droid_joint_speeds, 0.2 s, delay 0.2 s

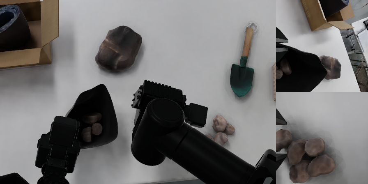R joints -47 -1 63 -62 -161 -59 -57, 475 21 24, 4 21 -98, -98 22 0, 52. L joints 2 31 -15 -134 43 67 39, 435 197 153, 76 0 -65, -19 -95 -23, 9. Camera 217 37 1031, 31 -1 -95, -4 -100 0

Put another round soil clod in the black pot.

[-0.01, -0.01, 0.03, -0.01, -0.02, 0.01, 0.02, 0.91, 0.00, 0.00, 0.00, 0.00, 0.00, 0.00, 0.00, 1.00]
